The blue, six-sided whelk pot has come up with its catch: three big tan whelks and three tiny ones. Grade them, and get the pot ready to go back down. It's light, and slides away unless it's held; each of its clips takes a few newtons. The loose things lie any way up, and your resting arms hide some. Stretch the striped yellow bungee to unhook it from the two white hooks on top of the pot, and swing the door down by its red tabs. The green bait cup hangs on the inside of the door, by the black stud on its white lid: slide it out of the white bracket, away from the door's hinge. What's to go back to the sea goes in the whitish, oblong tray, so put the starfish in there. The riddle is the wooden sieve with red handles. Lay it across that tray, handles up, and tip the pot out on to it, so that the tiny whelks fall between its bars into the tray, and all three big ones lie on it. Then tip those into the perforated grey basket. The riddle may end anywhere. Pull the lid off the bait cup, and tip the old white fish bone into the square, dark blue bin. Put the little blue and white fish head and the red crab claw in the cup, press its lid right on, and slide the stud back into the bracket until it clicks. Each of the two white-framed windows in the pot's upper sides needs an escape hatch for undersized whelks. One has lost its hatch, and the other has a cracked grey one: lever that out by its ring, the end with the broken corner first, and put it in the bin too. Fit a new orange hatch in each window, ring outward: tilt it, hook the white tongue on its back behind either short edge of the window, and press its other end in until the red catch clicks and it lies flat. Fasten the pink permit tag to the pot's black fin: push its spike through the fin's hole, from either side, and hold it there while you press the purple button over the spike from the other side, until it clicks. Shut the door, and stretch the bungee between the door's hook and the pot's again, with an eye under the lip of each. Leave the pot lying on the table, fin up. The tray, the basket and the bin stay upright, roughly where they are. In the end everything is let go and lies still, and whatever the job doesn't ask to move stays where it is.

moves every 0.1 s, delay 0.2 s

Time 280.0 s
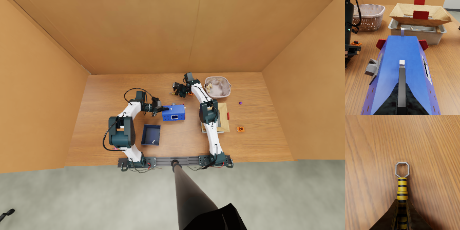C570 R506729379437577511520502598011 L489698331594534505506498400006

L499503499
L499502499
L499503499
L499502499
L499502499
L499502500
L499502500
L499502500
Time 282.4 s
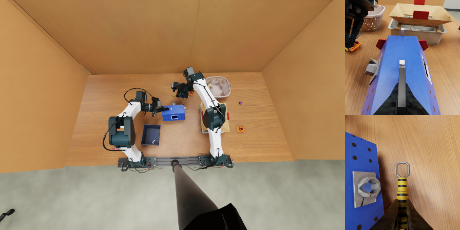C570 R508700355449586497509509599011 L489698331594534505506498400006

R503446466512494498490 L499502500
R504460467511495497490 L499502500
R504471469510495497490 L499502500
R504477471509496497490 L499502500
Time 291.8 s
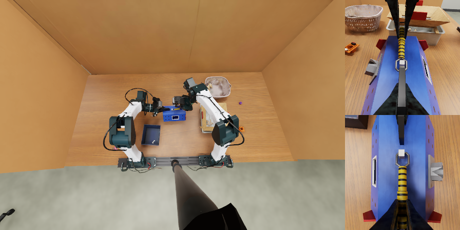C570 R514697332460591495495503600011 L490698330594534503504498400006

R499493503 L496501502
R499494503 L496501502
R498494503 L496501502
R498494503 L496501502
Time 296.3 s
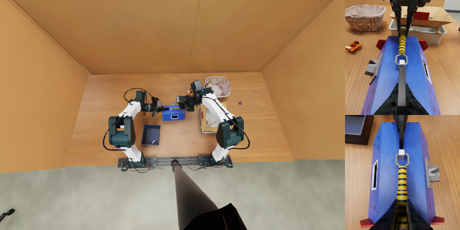C570 R513698333438579498496500600011 L489698331594534505506498400006

R501508496498499498490 L503501498
R501508496 L502501498
R501507496 L502501498
R501507497 L502501498
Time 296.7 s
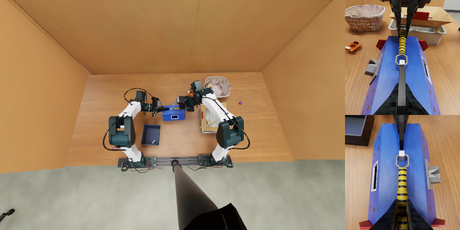C570 R513698332437578497496500600011 L489698331594534505506498400006

R502507499 L502501498
R502506499 L502501498
R501506499 L502501498
R501506500 L502501498
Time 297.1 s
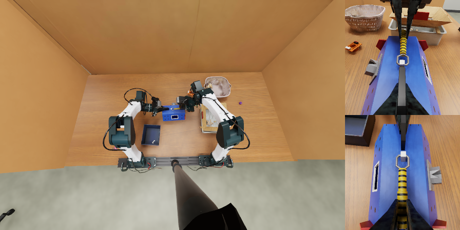C570 R513698332437578497495500600011 L489698331594534505506498400006

R501506500 L502501498
R501506500 L502501498
R501506500 L502501498
R501506500 L502501498
R501506500 L502501498
R501506500 L502501498
R502505500 L502501499
R502505500 L502501498
R502505500 L502501499
R502505500 L502501499
R502505500 L502501499
R501504500 L502501499
R501504500 L502501499
R501504500 L502501498
R501504500 L502501499
R501504500 L501501498
R502504500 L501500498
R502504500
R502503500
R501503500
R501503500
hold
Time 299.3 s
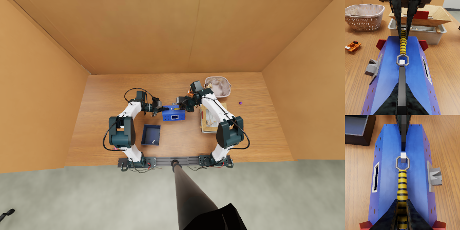C570 R512698332438578497495500600011 L489698331594535505505498400006

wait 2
R502501501500500501490
R502502502500500503490
R502503501499500505490
R503505500499500506490
R503504500499500505490
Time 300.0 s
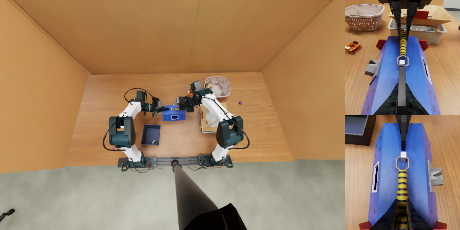C570 R512699332437577497495500600011 L489698330594535504505499400006

R504502501499500503490
R505501502
R505501502
R505501502
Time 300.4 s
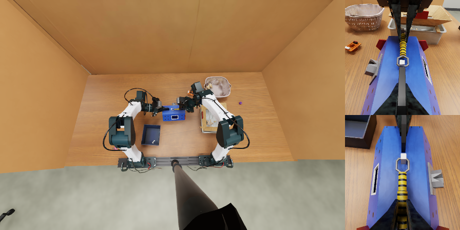C570 R512700332434575496495500600011 L489698330594535504505499400006

R504501502
R504501502
R504500502
R503500501
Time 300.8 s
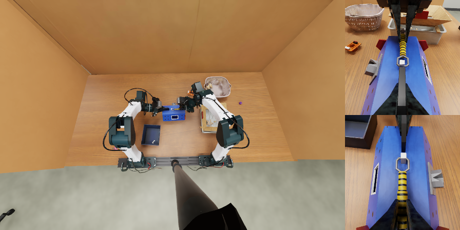C570 R512700332433574496494501600011 L489698330594535504505499400006

R502500501
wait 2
R499500501
R497501501
R495500501
R494500501
R492499500
R491498500
R492499500
R492498500
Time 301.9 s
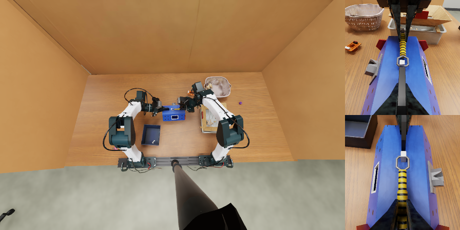C570 R512700332433574495495501600011 L489698330594535504505499400006

R492498500
R492498500
R492498501
R492498500
R494498501
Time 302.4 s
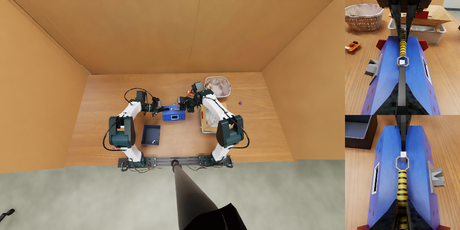C570 R512700332433574495495502600011 L489698330594535504505499400006

R496499501
R498499501
hold
hold
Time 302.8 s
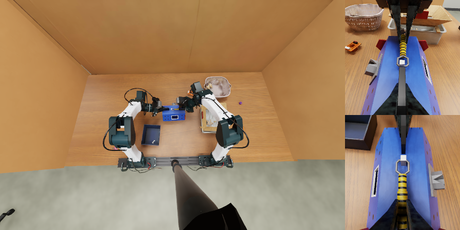C570 R511700332433574495495502600011 L489698330594535504505499400006

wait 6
R499497500500500500523
R499495499500500500523
R498494499500500501517
R496492497499499504500
R495492496499498505500
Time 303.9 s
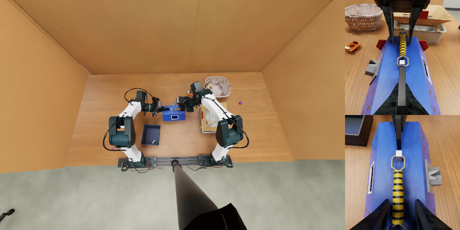C570 R512700333436577498497501600033 L489698330594535504505499400006

R495492496500498505500
R494492496500498505500
R494492496499498505500
R495493496499498504500
R495493497500498504500
R495493498500498504500
R495493498500498504500
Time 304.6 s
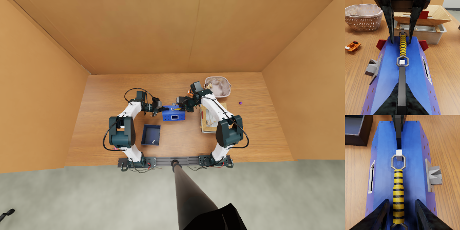C570 R512700333436577497497501600033 L489698330594535504505499400006

R495493498500498504500
R495493500501499504500
R496494500501499503500
R498496500
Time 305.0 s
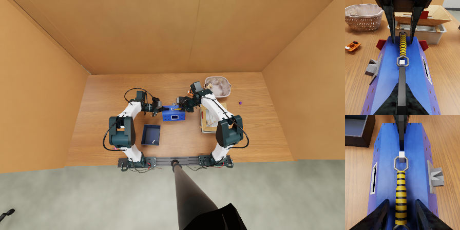C570 R511700332435576496496502600033 L489698330594535504505499400006

R499496500
R500497501
R500498501
hold
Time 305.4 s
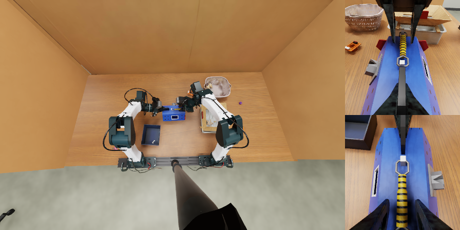C570 R511699332434575495495502600033 L489698330594535504505499400006

hold
R504487500500500500529
R507475501500500500529
R516473502500504498513
R525478502499508496500
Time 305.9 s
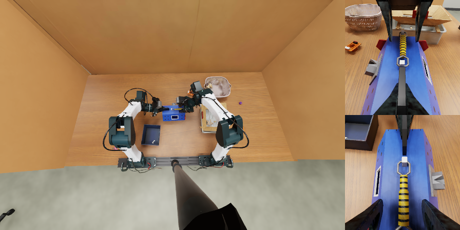C570 R512695331434575493494504600061 L489698330594535504505499400006

R538488499496514493500
R545494499495517490500
R535499499496514490500
R537504496494515489500 L501492500
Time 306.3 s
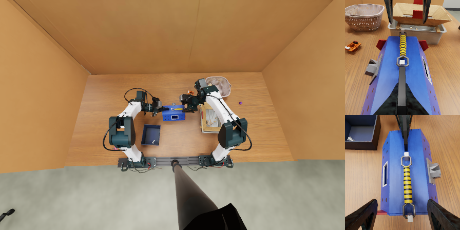C570 R521690331437578497506508600061 L489698331594535504505499400006

R542506493492517488500 L501484500
R538506493493516490500 L500484500
R541504494494517489500 L500480500501495500494
R543503493493518489500 L501476502503491500494
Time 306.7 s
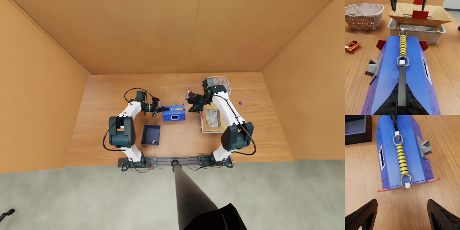C570 R531689331443582502520512597061 L489698330594535504506495400006

R540503493494516490500 L501476501502491500494
R542501495495518490500 L500474502502487500494
R544500494495519490500 L501473502504484500494
R540500494495517490500 L501473501504485500494
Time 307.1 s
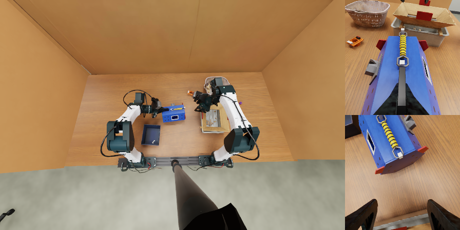C570 R541687331449586506534513593061 L488697329592536513516494402006

R542499495496518490500 L501472501502484499494
R544497497497518490500 L503472501503484498494
R543495498498518491500 L503472501504486498494
R544492500499518490500 L503471502504486498494
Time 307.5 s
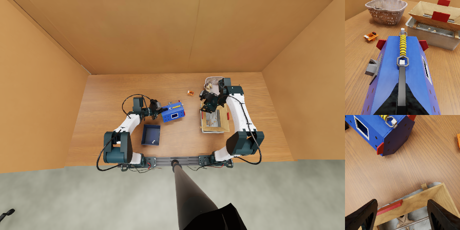C570 R553686330456589511550514585061 L487696329586539532537495407006

R546489501500519490500 L502470502506485498494
R544489501501518490500 L503470502507487498494
R546490500500518490500 L502470502508486499494
R548491499500518490500 L502470503508486499494
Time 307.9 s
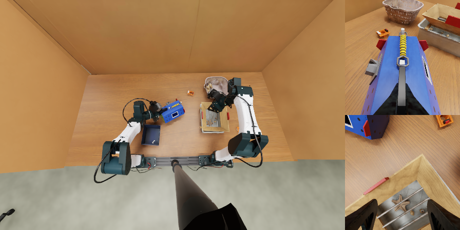C570 R566683330464592517565511575061 L486695328579541546553492416006

R547493499499518490500 L503470503509487499494
R548496496498518490500 L502471504509486499494
R549497495498518490500 L501471504510485500494
R549499495497518490500 L501472504510485500494
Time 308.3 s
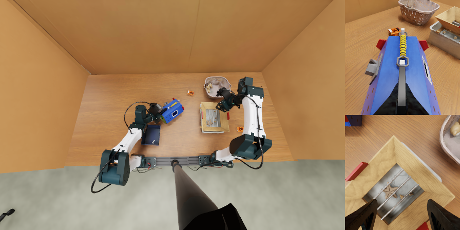C570 R580680331475594523578505562061 L486695327568543560569492428006

R550503493496518490500 L500473504510485500494
R550508491494518491500 L499474505510484500494
R551513490493518492500 L499474505510484500494
R550518488491517492500 L498476505510483500494
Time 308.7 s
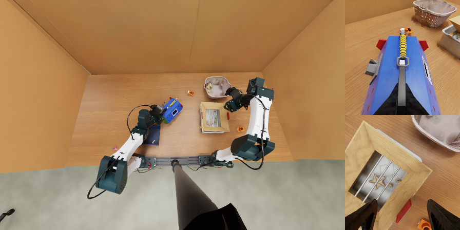C570 R594680328485596525588501548061 L485695326556543571580495440006

R548522486489516492500 L497477505509483500494
R548524486489516492500 L496478504509483500494
R546527483488515493500 L496480504509483501494
R544529481488514493500 L496481504508482501494
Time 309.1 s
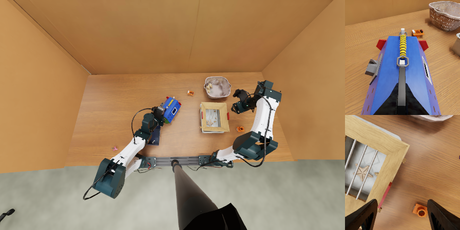C570 R607685325493598518594500534061 L485695326541543580589497455006

R542531479487514494500 L495482503508482501494
R537536475485513495500 L494484503507482500494
R533541470483512497500 L495485503507482500494
R529543467482511498500 L497486503506482500494
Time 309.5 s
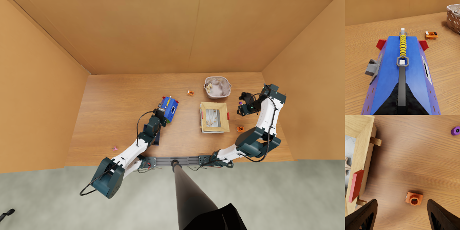C570 R618692320498600510597499523061 L484696325525541588596500473006

R526544465481510498500 L498488503506484500494
R524544464481510498500 L497489504505485500494
R522543464482509499500 L498490504505486501494
R517534470485507499500 L499489505504490501494
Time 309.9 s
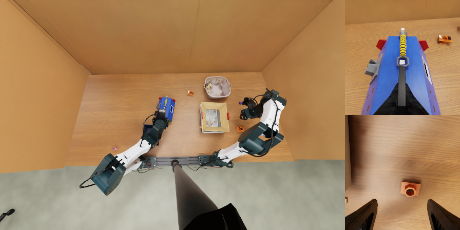C570 R625702312498600496599503514061 L483697324510539592599500489006

R512533475488505499500 L500490505503494501494
R508532480491504498500 L502491505503497502494
R505533480491504499500 L505493504503499502494
R504531479491503500500 L508494503
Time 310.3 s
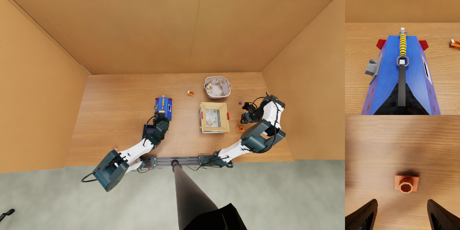C570 R629709309498600491599503510061 L481697324501538593600500499006

R504528480491503500500 L508494503501502502494
R503524481492503499500 L509494502501503502494
R503521483492503499500 L509494502501504502494
R502517484493502499500 L509497502501504502494
